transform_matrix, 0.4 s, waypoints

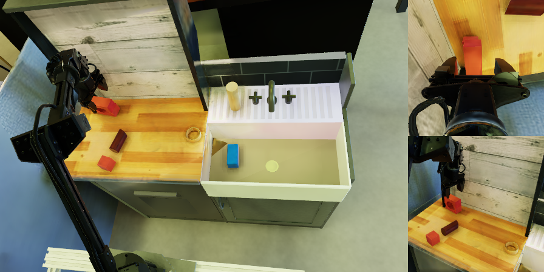R 420 224 95, 4 16 -99, -98 19 -1, 55. Camera 11 -251 700, 44 24 -87, 15 -97 -19
matrix: -0.184 -0.982 0.044 0.420 -0.969 0.189 0.159 0.224 -0.164 -0.013 -0.986 0.095; gripper: 0.055

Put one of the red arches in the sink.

matrix: -0.173 -0.984 0.037 0.419 -0.973 0.177 0.146 0.231 -0.151 -0.011 -0.989 0.093; gripper: 0.056
